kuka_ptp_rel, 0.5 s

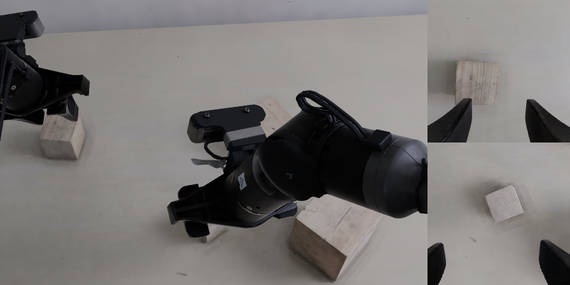R joints 43 103 -67 4 38 26, 291 -13 115, 25 29 -93, 29 -93 -21, 79. L joints -5 118 -90 -17 52 8, 462 210 107, 26 -25 -93, -11 -97 23, 46. Camera -18 12 686, 59 -3 -81, -5 -100 0

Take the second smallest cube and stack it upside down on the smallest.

R: PTP_REL {A1 -1.52, A2 -1.36, A3 0.06, A4 3.19, A5 1.88, A6 0.56}
R: GRIP(79.1)
L: PTP_REL {A1 -2.83, A2 0.97, A3 -0.69, A4 9.83, A5 -0.02, A6 -5.93}
L: GRIP(84.7)
